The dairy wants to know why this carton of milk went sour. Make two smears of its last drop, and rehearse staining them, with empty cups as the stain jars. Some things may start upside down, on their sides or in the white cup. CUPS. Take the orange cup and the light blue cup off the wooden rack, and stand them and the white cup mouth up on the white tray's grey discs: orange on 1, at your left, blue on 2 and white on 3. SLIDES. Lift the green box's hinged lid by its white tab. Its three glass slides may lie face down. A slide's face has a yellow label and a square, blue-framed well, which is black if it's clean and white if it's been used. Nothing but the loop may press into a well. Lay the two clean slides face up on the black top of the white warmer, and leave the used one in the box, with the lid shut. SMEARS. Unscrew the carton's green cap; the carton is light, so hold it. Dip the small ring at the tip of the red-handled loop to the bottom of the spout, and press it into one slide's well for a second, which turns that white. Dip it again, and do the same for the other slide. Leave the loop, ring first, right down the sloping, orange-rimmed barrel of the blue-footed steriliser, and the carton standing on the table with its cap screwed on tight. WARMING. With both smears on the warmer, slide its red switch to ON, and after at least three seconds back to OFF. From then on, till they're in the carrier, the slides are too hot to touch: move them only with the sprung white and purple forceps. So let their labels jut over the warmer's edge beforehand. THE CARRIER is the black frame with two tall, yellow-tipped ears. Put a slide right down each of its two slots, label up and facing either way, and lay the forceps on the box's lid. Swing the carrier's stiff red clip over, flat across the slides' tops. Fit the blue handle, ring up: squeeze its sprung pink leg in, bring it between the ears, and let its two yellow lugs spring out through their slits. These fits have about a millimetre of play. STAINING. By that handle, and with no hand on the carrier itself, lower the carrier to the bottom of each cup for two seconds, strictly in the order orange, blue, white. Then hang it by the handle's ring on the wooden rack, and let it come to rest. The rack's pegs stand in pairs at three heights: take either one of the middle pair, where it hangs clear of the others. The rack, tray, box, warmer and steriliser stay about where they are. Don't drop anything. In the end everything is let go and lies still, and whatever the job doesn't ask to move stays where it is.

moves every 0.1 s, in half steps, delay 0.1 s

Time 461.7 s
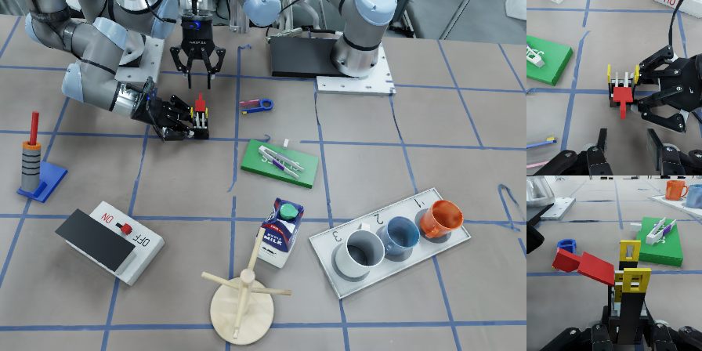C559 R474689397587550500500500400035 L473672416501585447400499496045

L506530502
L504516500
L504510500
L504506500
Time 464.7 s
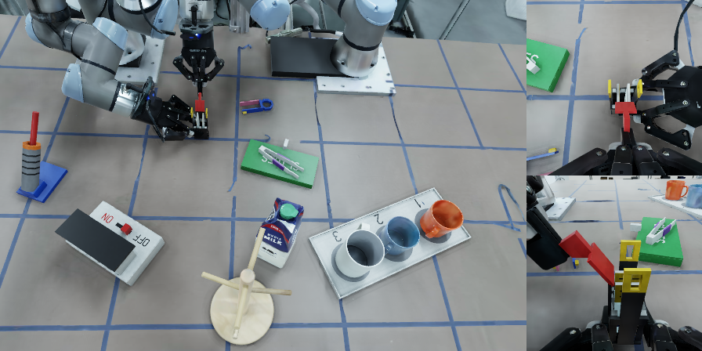C559 R474689397587550500500500400035 L474670409501591458400500498000

L500478472525500501500
L502482468526500500500
L502484467526500500500
L501488466528500500500
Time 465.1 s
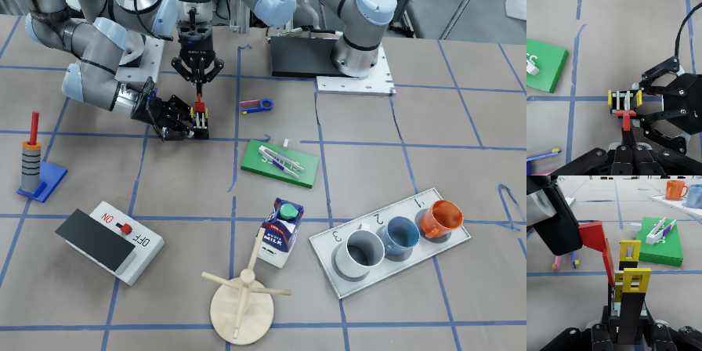C559 R474689397587550500500500400035 L474667406500595468400500498000

L501492464528500500500
L501496464528500500500
L501500464525500501500
L502504473522500500500
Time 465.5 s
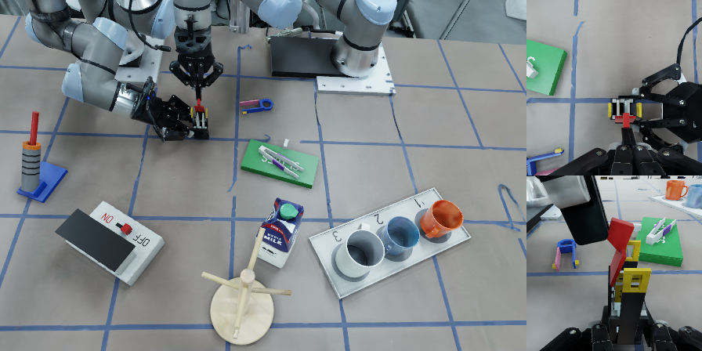C559 R474689397587550500500500400035 L474666402500598480400500498000

L501506475519500501500
L501508477517500500500
L503510477517500500500
L502512479517500500500
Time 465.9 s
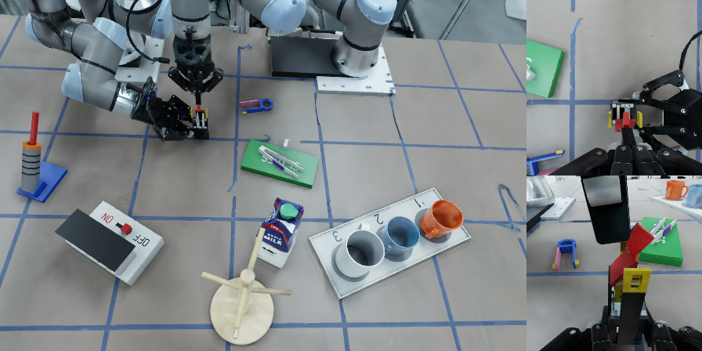C559 R474689397587550500500500400035 L474666399500599487400500498000

L502512479515500500500
L501512481515500500500
L500512483513500501500
L501510487511500500500
